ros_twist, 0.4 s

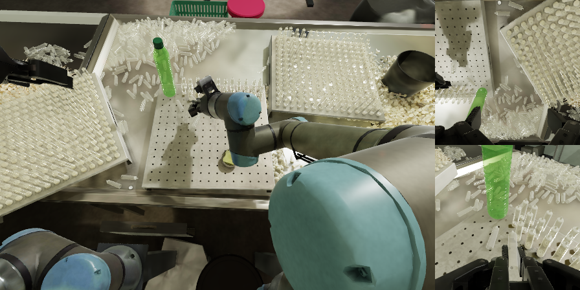R 550 85 133, 57 47 -67, 65 -76 1, 14. L 380 357 411, 48 -2 -88, 1 100 -2, 87. Camera 86 2 747, 43 1 -90, 3 -100 1

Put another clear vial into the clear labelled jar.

right_twist: {linear: {x: -0.026, y: -0.124, z: 0.050}, angular: {x: -0.05, y: 0.06, z: -0.01}}
right_gripper: {position: 0.000}
left_twist: {linear: {x: 0.000, y: 0.000, z: 0.000}, angular: {x: 0.00, y: 0.00, z: 0.00}}
left_gripper: {position: 0.088}
